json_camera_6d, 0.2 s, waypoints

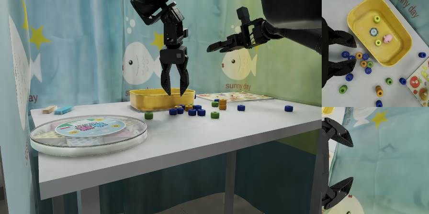R 247 -264 1226, -61 15 78, 77 -12 63, 92. L 52 -50 907, 7 90 43, 95 7 -30, 36. Camera 194, 0 -98 -19
{"right": {"position": [0.247, -0.264, 1.226], "rotation": [-0.186, -0.982, 0.043, 0.769, -0.118, 0.629], "gripper": 0.092}, "left": {"position": [0.052, -0.050, 0.907], "rotation": [0.301, -0.428, 0.852, 0.951, 0.073, -0.299], "gripper": 0.036}}

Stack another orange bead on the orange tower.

{"right": {"position": [0.247, -0.264, 1.226], "rotation": [-0.186, -0.982, 0.043, 0.769, -0.118, 0.629], "gripper": 0.092}, "left": {"position": [0.056, -0.043, 0.904], "rotation": [0.349, -0.419, 0.838, 0.934, 0.076, -0.350], "gripper": 0.037}}
